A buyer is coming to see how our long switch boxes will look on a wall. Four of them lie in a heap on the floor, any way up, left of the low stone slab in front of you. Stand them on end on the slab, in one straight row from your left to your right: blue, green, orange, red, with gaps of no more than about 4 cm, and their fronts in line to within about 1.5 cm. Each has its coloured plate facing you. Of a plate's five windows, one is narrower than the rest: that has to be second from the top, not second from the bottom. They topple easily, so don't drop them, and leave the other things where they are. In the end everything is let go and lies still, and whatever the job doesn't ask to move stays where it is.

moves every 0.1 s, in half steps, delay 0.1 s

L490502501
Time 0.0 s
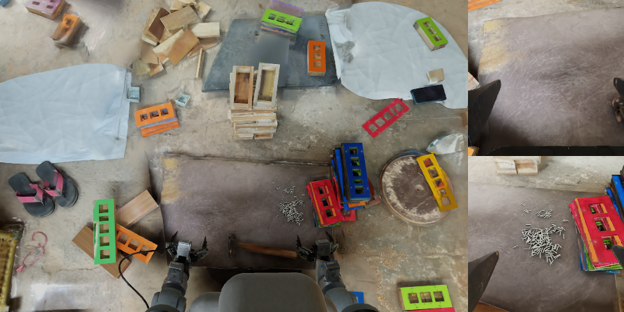C568 R570833309490559580599498514102e594754166 L462832309512559580599502484102e439754165

L482504499498498500500
L438514496494494502500
L401522494492492504500e458488509
L373528494490488507500e451488511
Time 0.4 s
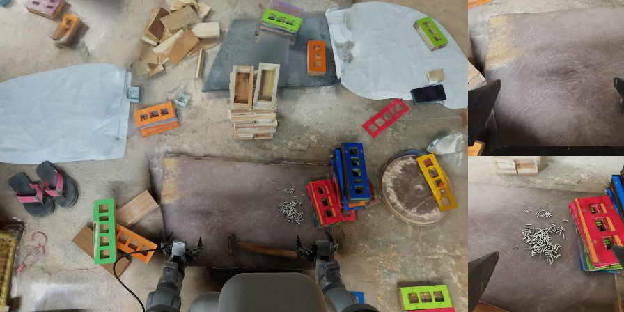C568 R570833309490559580599498514102e594754166 L451834308509561579599502487102e437754166

L369532492490488507500
L367532492490488507500
L363532492490488507500
L366528496492488504500
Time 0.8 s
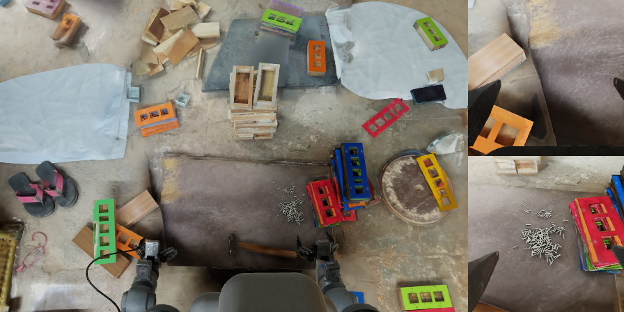C568 R570833309490559580599498514102e594754166 L429840307501566575600505494102e430752168

L364528496490488505500
L363528494490488507500
L364526496492486506500
L367530494490486505500
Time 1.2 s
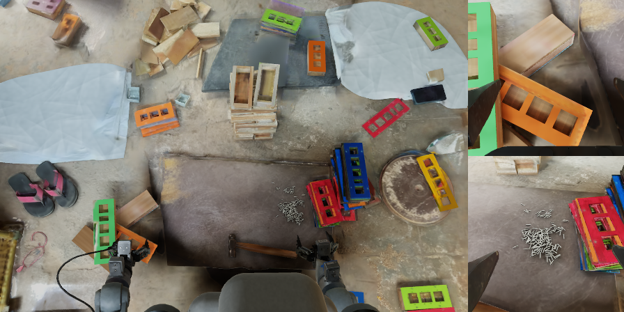C568 R570833309490559580599498514102e594754166 L402845306493570571600508502102e423753172

L369528494490488505500
L386522497494490504500
L404522496494490504500
L444514497496494502500
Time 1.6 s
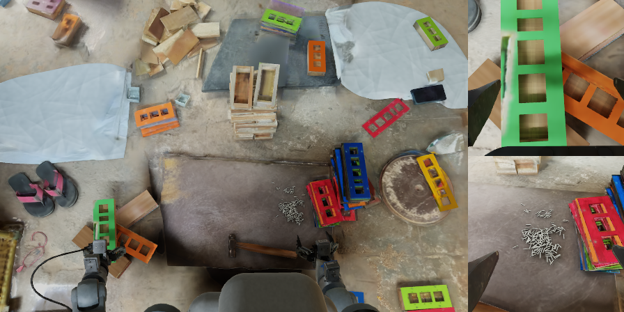C568 R570833309490559580599498514102e594754166 L377851305485574565599511510102e417755178

L472504500
L492502500
L496500502
L498498504
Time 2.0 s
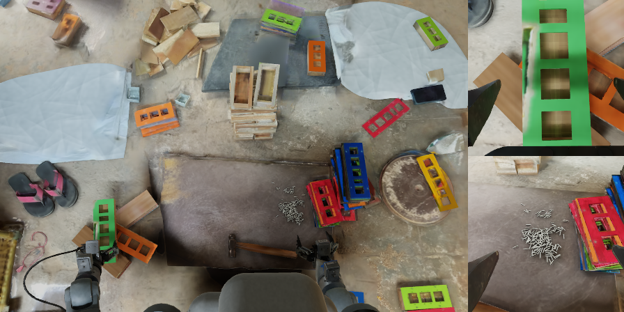C568 R570833309490559580599498514102e594754166 L373852304484575564599512511102e415755180

L498498504
hold
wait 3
L498506506
L499512512498498500500
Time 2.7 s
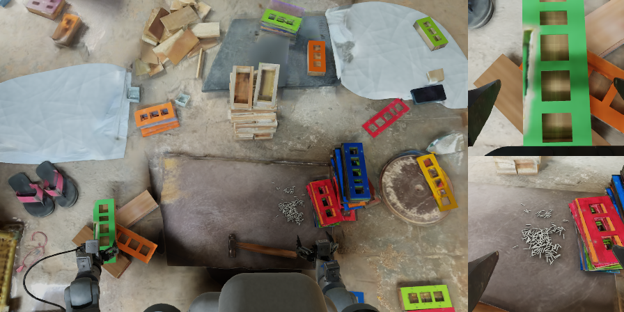C568 R570833309490559580599498514102e594754166 L373852305484575565599512511102e415757182

L496536532496498498500
L491554551
L489554547
L490550535
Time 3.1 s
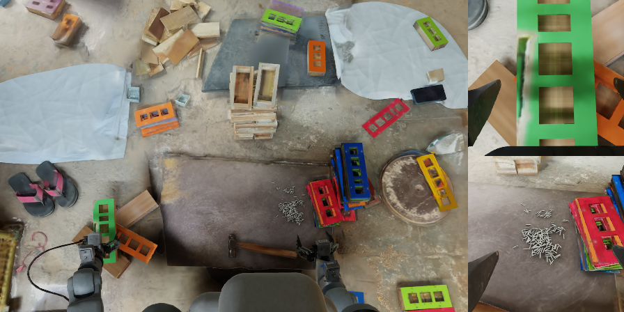C568 R570833309490559580599498514102e594754166 L372860313484575564599511512102e413761189

L491540525
L493530520
L497518510
L500510504
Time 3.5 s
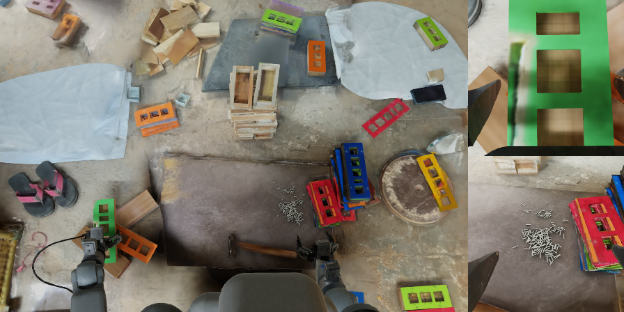C568 R570833309490559580599498514102e594754166 L370866318484576563599511512102e413765196

L500504500498500500460
L502502500498500498460
L502500500500500500460
L502500500500500500460
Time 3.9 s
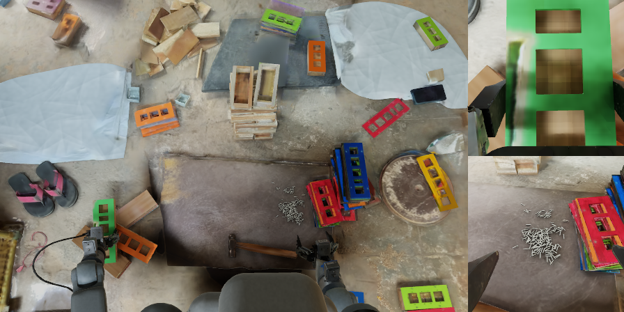C568 R570833309490559580599498514102e594754166 L370866318484576563599511512081e413766196

L500500500500500500460
L500500500500500500460
L502498500
L502494500
L504476500
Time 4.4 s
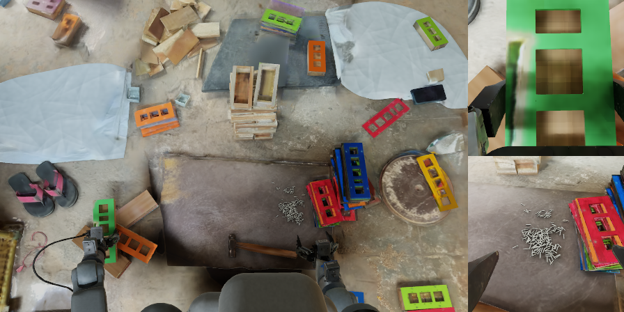C568 R570833309490559580599498514102e594754166 L371866317484576563599510512081e413765196

L504456502
L506434506
L508420508
L506436508
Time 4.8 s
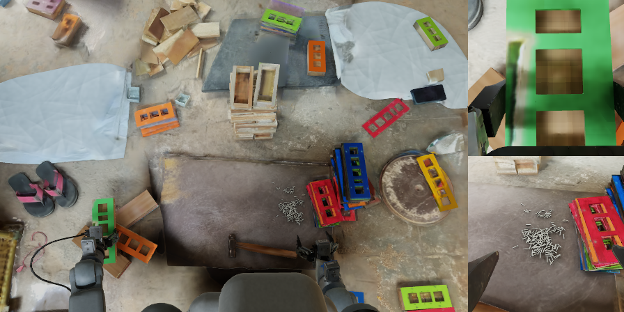C568 R570833309490559580599498514102e594754166 L373856317484577562599510512081e412762192

L502456508e483476489
L500480504e486482495
L500492502
hold
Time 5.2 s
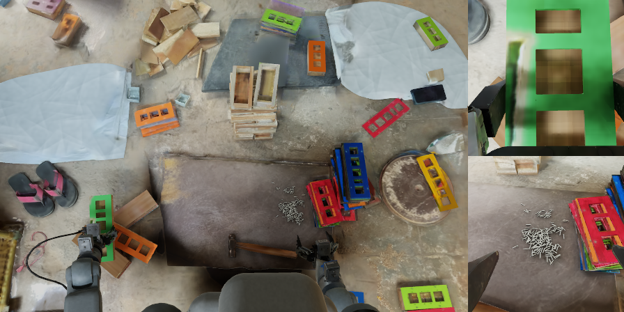C568 R570833309490559580599498514102e594754166 L373851318484576563599510512081e410759190

hold
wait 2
R492498500500498502500 L508496502502502500490
R484498501498494504500 L518494501504504500490
R442490505497482516491 L562486496512508495490
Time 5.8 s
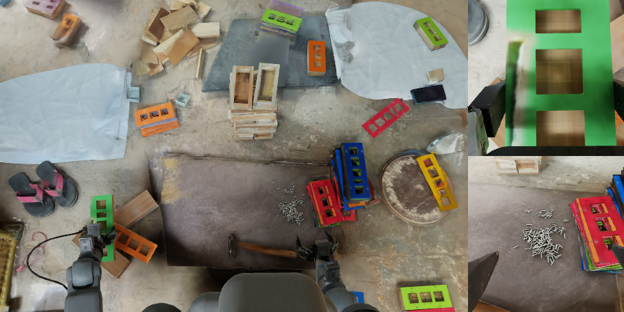C568 R568833309488559580599499516102e596755167 L374850318485575564599510511081e412759188

R407482514495470524491e554514537 L600480494520512493490
R387476517494462528485e559526553 L626478492524516493490
R379474515494460530490 L632474494526516492490
R379474515492460533485 L636474492525516490490
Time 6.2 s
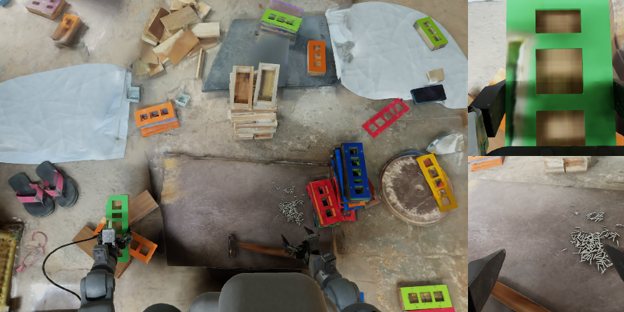C568 R549829311461558572592518536089e603758174 L393846317493566575600506504081e418758181

R381480515492460533490 L634474492526516492490
R383480517492460531487 L634474492528516492490
R381484515490460531492 L634474492527516490490
R381482517492460531492 L634476490526516492490
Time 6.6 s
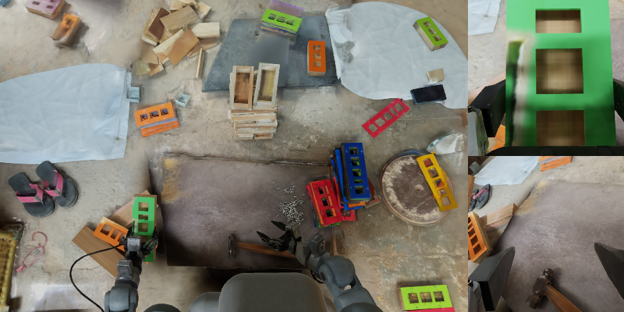C568 R520823313426546548567544560072e609770195 L423839316507547588600500492081e428758173

R381484515492460529500e510552632 L634476492526516492490
R383484515490460529500e500546638 L634476492525516490490
R385486513490460527500 L630478492526514492490
R403492514491468523500 L610482493522512493490
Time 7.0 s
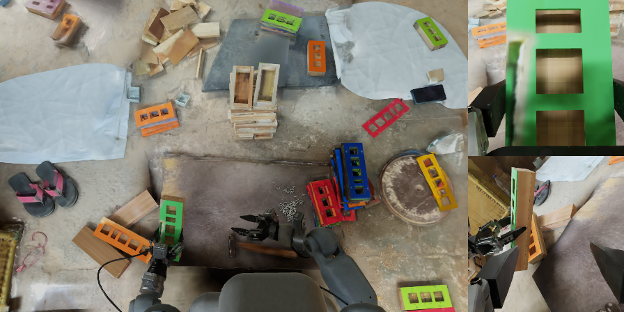C568 R495819315407530521536560572068e608780219 L449833315519528594598499481081e435759170

R419494511491472521500 L594484496518510493490e504510508
R454500509495484510500e490506573 L556492499510506497490e487504511
R479502509498494504500e507496544 L534500498504504498490
R494506500 L512500501
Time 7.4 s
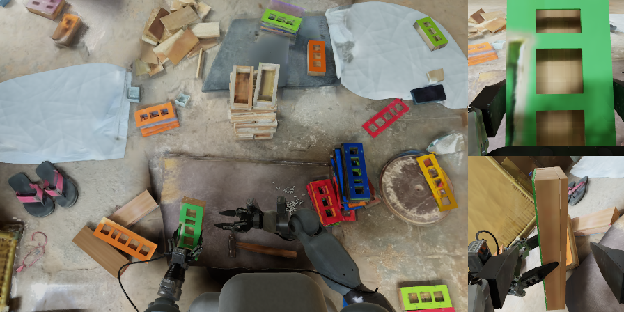C568 R484817317403521508520565573068e603784234 L462831314524520595597498476081e437760171

R498504500 L506500502
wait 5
R492504498
R482506499
R450514499502498500500
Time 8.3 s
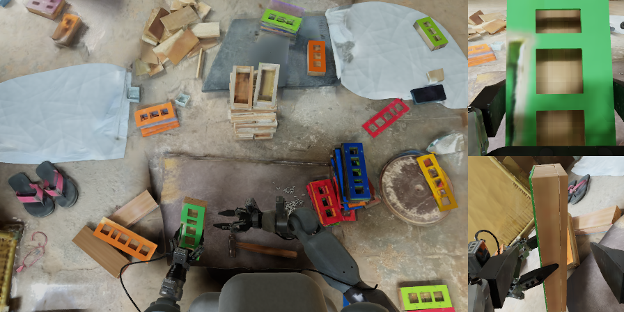C568 R482818316403521507520565573068e602784237 L463831314524519595597498476081e437761171

R424522501e462514530
R424520499e464512532
R436518500
R452512503
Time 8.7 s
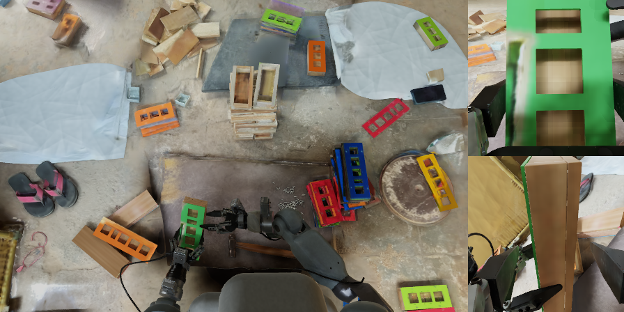C568 R470821317402521507519564574068e597786241 L463831314524519595597498476081e437761171

R464508502
R480506503e501498520
R488502501e509494521
R498504500502498498460
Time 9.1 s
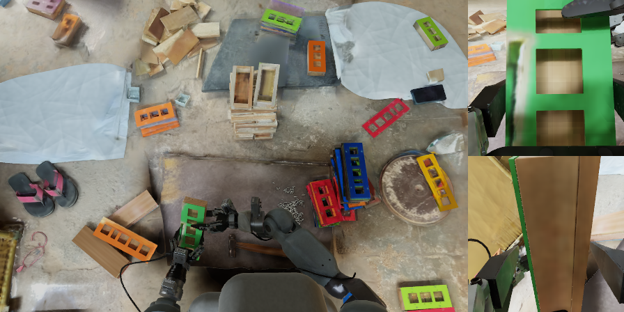C568 R463822317402521507519564574068e594787244 L463831314524519595597498476081e437761171

R500504500502500498460
R500502500502500500460
R500500498500500500461
R500502498500500500462
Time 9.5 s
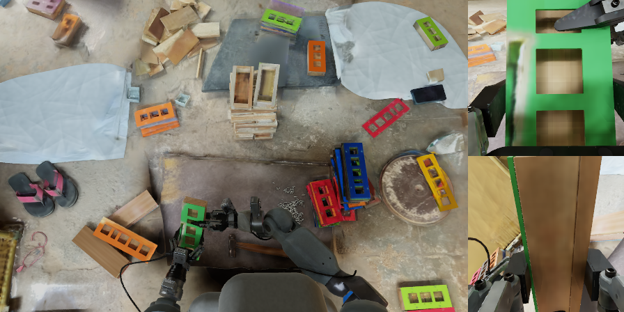C568 R463823317402521507519564575038e594787245 L463831314524519595597498476081e437761171

R500502500500500500462
R500502500500500500462
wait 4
L498498500500500500521
L498498500500500500521
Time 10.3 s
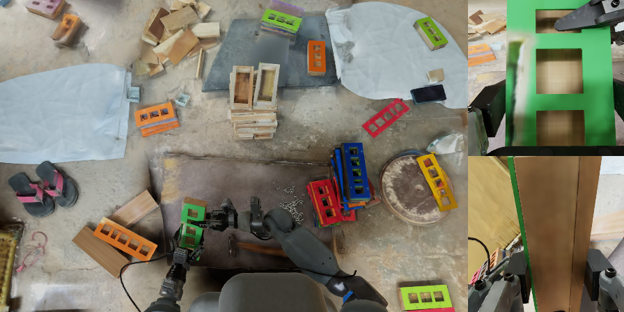C568 R463823317402521506519564575038e594787245 L463831314524519595597498476082e437761171

L500498500500500500518
R498490500 L500504498500500500506
R498490500 L498504498
R498492500 L500506498
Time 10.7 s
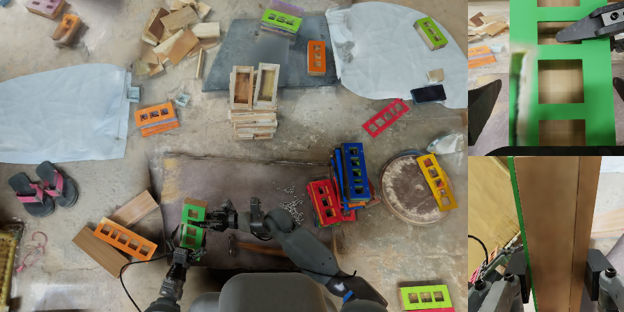C568 R464824317403522506519564575038e594787245 L463830314524519595597498476100e437761171

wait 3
L498500496
L497498490
R502500508504500500490 L489492459
R505502514506498498490e514492525 L480486429e478442463
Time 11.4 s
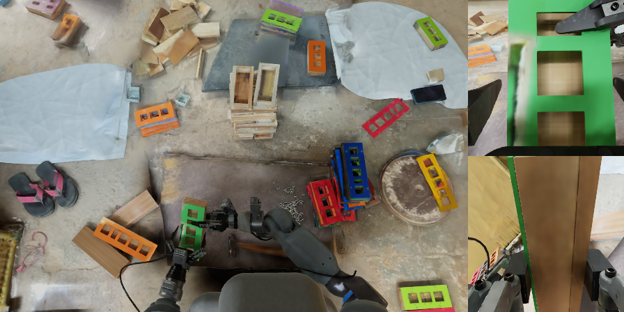C568 R463823317402521507519564575038e595786246 L462830313524518595597498476100e437759170

R519504551526492496490e516482563 L465492416488500495500e463424458
R531508584542486493490 L453494419479498489500
R541514612550484491490 L438498436467494482500
R541514618554482493490 L429508448456490475500
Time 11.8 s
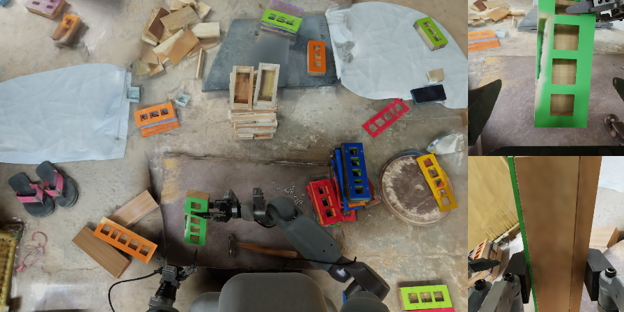C568 R467823328402522504514546588038e596783258 L454830297523528593597488479100e430745163

R539518616552484493490 L424504467454488473500
R537520612548486493490 L422510475452486473500
R531530588538488494490 L419512487452484475500
R526538573530490494490 L417516493453480477500
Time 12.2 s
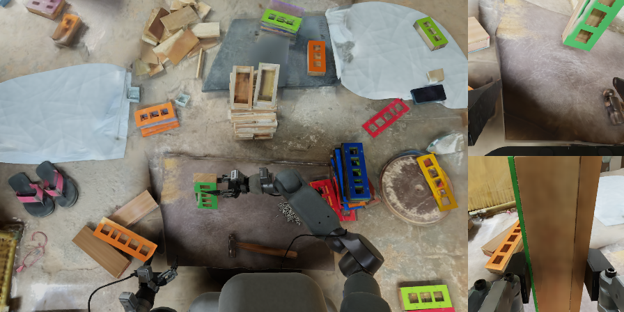C568 R475825352403524501502507600038e590776277 L436835289523558578592461502100e417731164

R516544539514496495490 L414520505453476481500
R509544517504500498490 L415526511451474483500
R504532502 L413526527453472485500
R502520502 L410528535455468487500
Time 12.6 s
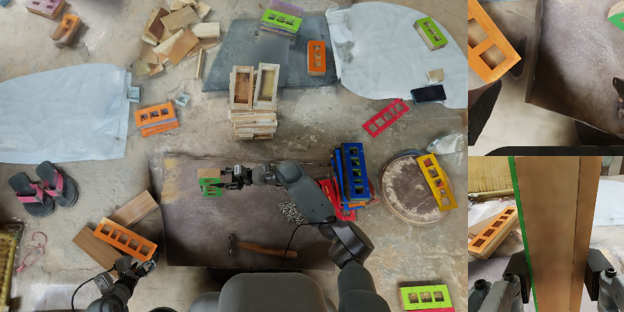C568 R477833356403525500500500600038e585773284 L419841289520581556581455537100e407732172

R500506504 L408534544455466491500
Re507492510 L407538550455464493500e419532619
Re509490509 L409542560456462497500e401506650
R504502502 L403552554452464501500
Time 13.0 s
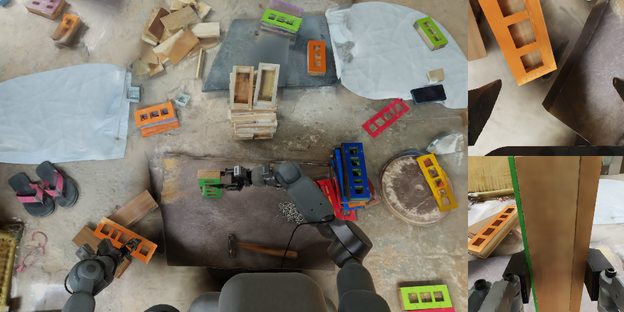C568 R477833356403525500499500600038e584773285 L401849298514594530563468571100e396741193

R504502504 L419548551460468500500
R500500504 L427540550468472504500e470520630
L456526533480482503500e481504587
L471512518490492503500
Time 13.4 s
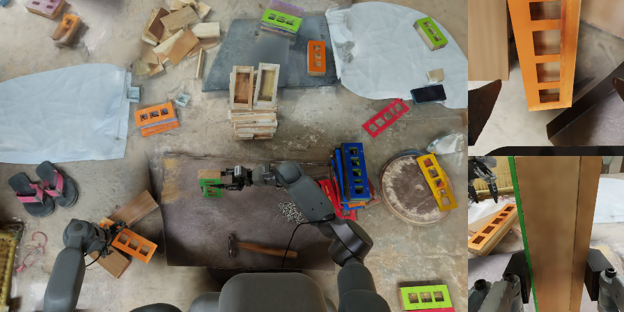C568 R477833357403526500500500600038e585772285 L388857308510599510548486587100e387744216

L490508503494496500500
L496504500
hold
hold
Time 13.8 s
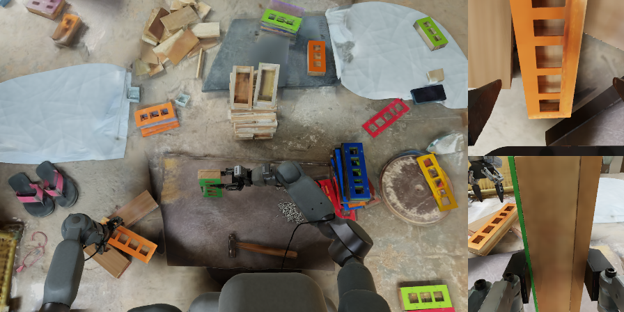C568 R477833357403526500500500600038e584772285 L387857308510599508547489588101e386744221

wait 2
R500504500
R500508500
R500512500
R502512500498500498490
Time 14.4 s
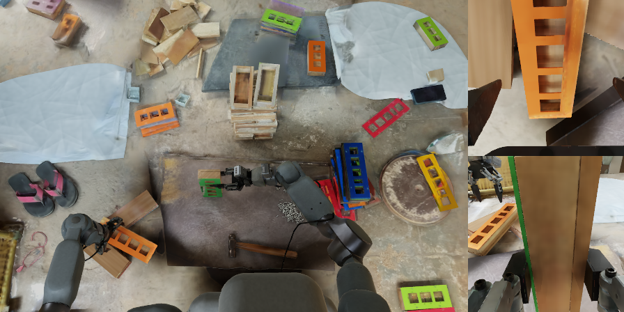C568 R477835357403526500500499600038e584772286 L387858308510599508547489588101e386744221

R502512500
R502510500
R500510498
R500510498
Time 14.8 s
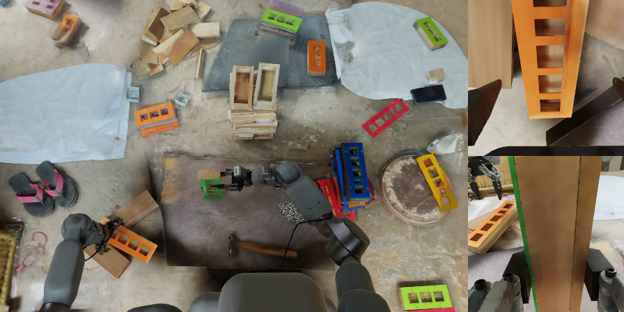C568 R477836357403526500500500600038e582772286 L387858308510599507547489588101e386744221

R502512498
R500500500
R500500500500500500490
hold
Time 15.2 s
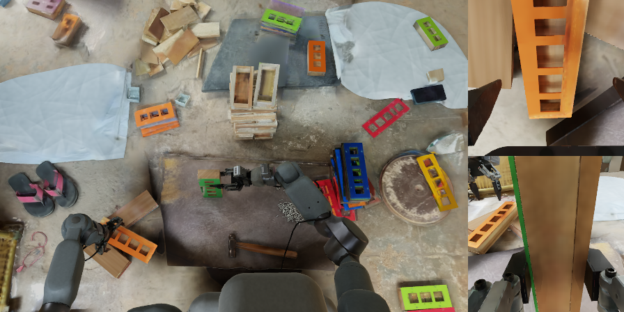C568 R476836358403525500500500600038e581772287 L387858308510599507547489588101e386744221

R502504498
hold
hold
R500502498500500500524 L502510500
R500502498500500500524 L502520500
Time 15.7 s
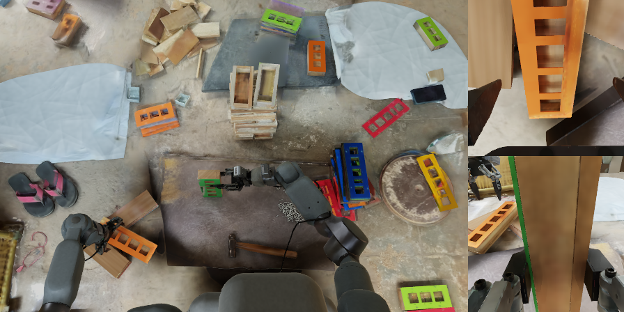C568 R477836358403525500500500600039e581772287 L387858308510599507546489588101e387746221

R502502498500500500522 L506550498498500498500
R502504498500500500508 L508574500496498496500e516536533
R506502498 L510576499e514530535
R510502499 L500564500
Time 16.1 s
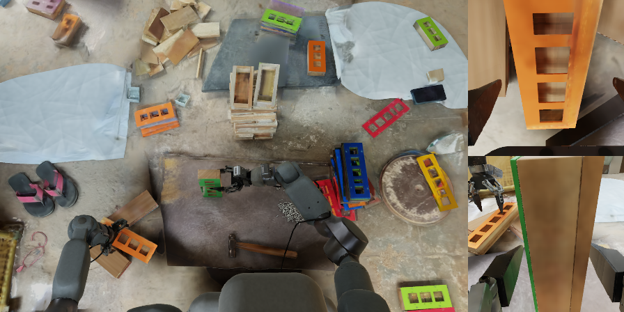C568 R476836357403525500500499600061e582772286 L389869308511599506546489588101e390751224

R532496500 L500548502
R550490501e548490497 L502536502
R566486502e560488492 L500518502e495496516
R570486498 L500508502e489486515
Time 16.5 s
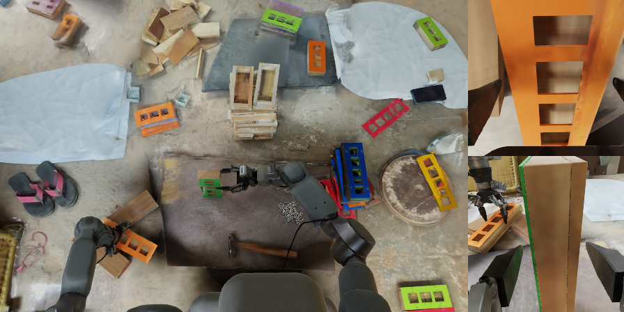C568 R485834357403525500500500600061e589771285 L390878308512599506545490589101e392755228

R580480493500502498506 L494502500498502502460
R589482489498506498506 L498500502500502502460
R603480480498510498513 L500500500500500500460
R609476473498512496510 L500500500500500500460e488484507
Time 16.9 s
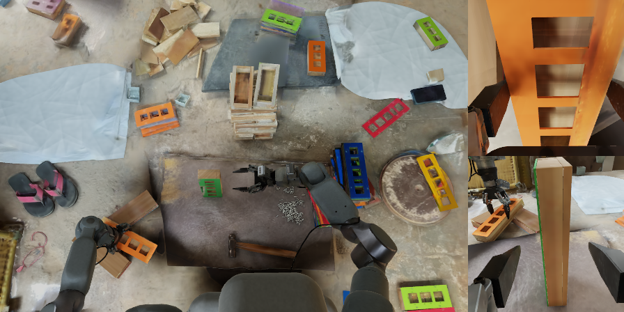C568 R504830356404526504504501600069e605768278 L389879308511599505546491588081e391753230

R614476469498512496516 L500500500500500500460e487480509
R612474469500512498511 L500500498500502500460
R614478471498512498516 L502494498
R616480471498512496511e568472428 L502490498
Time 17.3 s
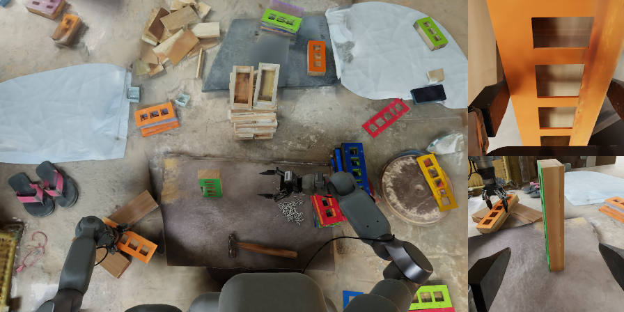C568 R528826350405529513514502599086e623763264 L390879308511599505546491588081e389751230

R616478471498512496513e562470428 L504466498
R616478471498514496508 L506444496e465440492
R616480471498514496507 L511420491e457418487
R616480471498514498500 L519410483
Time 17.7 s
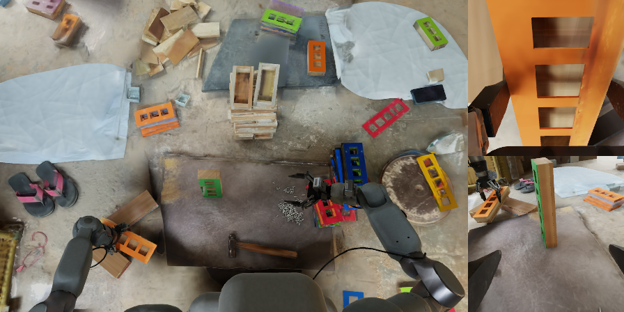C568 R552822345408531521524503597099e636755251 L390869307511599505545490589081e385743228

R614480471498512498500 L521428485
R616482471498512496500 L517448491
R599486476498512496500 L511476491
R581490479498510496500 L504492494
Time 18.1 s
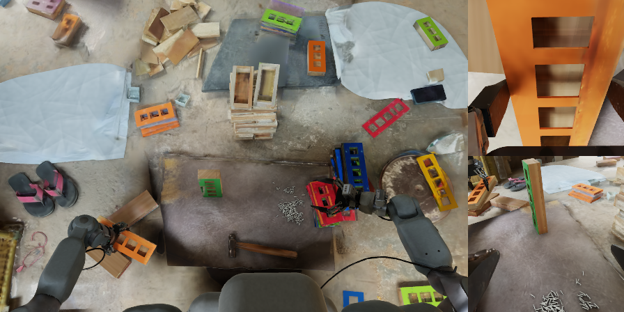C568 R572818341410533529532504595100e644747243 L393858305511599506546490588081e380732226

R543494487e509486479 L502500496
R522498493e501498488 Le502506494
R508500498 Le502506494
R506502500
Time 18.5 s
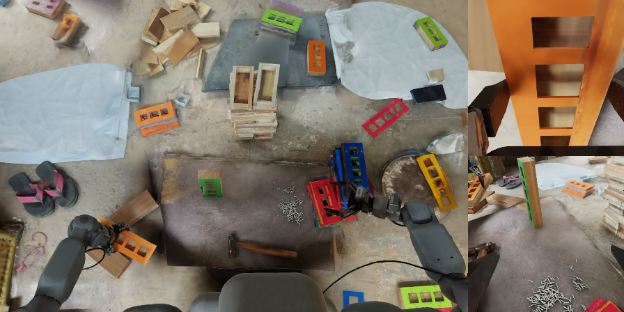C568 R580816338411534531534504594100e646743239 L393857305511599505546490588081e380732226

hold
hold
hold
hold
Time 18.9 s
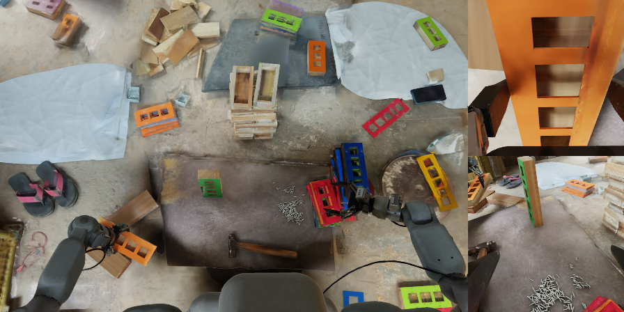C568 R581817338411534531534505594100e646743239 L393858304511599505546491588081e380731226

hold
hold
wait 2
L508496500502502500490
L514492503506504502490
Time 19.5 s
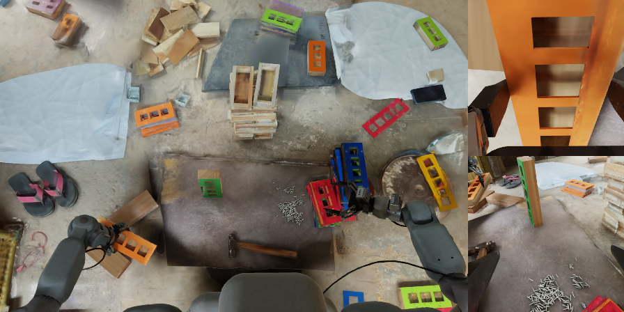C568 R581817338411534531535504594100e646743239 L394857305511599506546490588081e380730225

L551474519518514503490
L584458529528522504490
L616450531534528504490
L624452529537530508490e495474486
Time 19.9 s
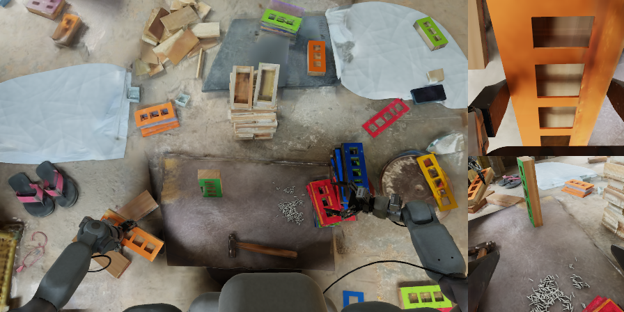C568 R581817338411534531535504594100e646743239 L406850311508597523557476578081e379725224

L630456528537530510490e505510478
L634458532537528508490
L634462534537528510490
L634466536539528514490
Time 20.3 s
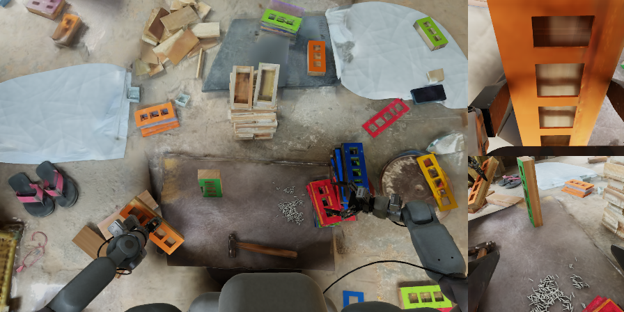C568 R581817338411534531535504594100e646743239 L430842319506588547575465556081e381729220

L635470538539526516490
L635474538537524516490
L635482538537522520490e571622484
L633486538539520522490e583622487
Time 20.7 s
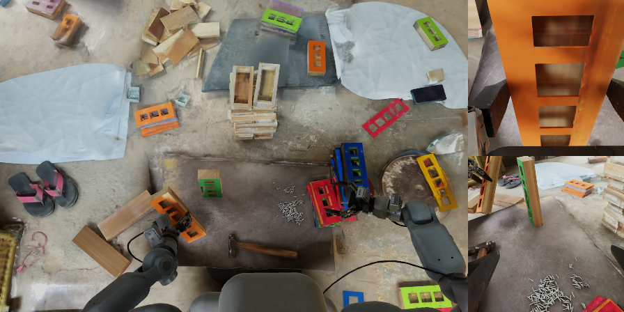C568 R581817338411534531535504594100e646743239 L452837326504574568588465533081e389747217

L630498534538518524490
L624506537536516526490
L626514536536516528490
L622518537536514530490
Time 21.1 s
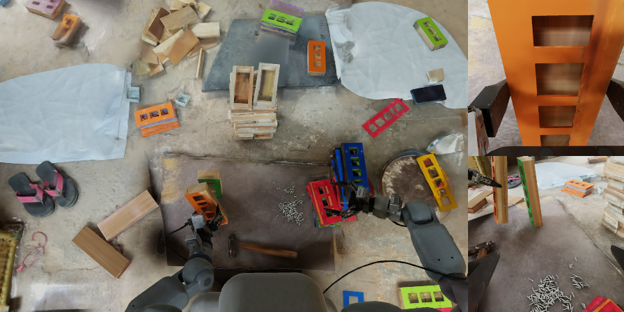C568 R581817338411534531535504594100e646743239 L481834336502548588597479510081e411772218

L610528537532510530490e614576525
L601532540530508528490e612564529
L569534546519504521490
L545534551513504515490
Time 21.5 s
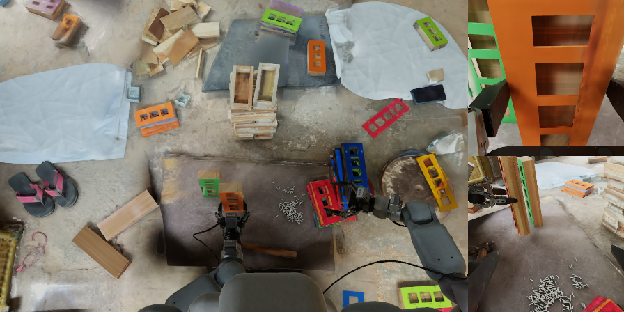C568 R581817338411534531535504594100e646743239 L502839344500530595600496501081e430785224

L518522561508502508490
L508522560
L499516554
L499510548
